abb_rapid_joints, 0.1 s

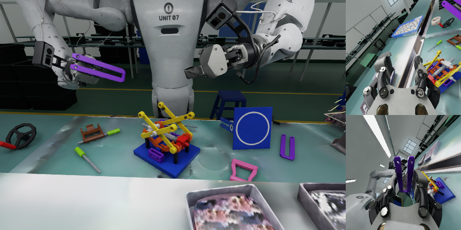R joints -129 16 84 -120 13 -53 -49, 370 -217 285, 68 68 29, 51 -15 -85, 40. L joints 136 58 -108 -104 9 6 50, 488 67 309, 44 -89 -13, -82 -34 -47, 58. Camera 844 18 394, -87 0 -49, 0 100 0
T_ROB_R: MoveAbsJ [-129.3,15.6,84.3,-119.9,12.9,-53.1,-49.2], vmax, fine, tool0;
T_ROB_R: g_MoveTo 40.5;
T_ROB_L: MoveAbsJ [136.2,58.3,-107.9,-104.1,9.4,6.2,50.1], vmax, fine, tool0;
T_ROB_L: g_MoveTo 57.9;

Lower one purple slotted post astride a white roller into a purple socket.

T_ROB_R: MoveAbsJ [-148.5,15.4,103.2,-121.4,14.8,-52.8,-55.4], vmax, fine, tool0;
T_ROB_R: g_MoveTo 0.0;
T_ROB_L: MoveAbsJ [137.4,61.9,-108.7,-97.9,14.8,4.7,53.3], vmax, fine, tool0;
T_ROB_L: g_MoveTo 58.4;
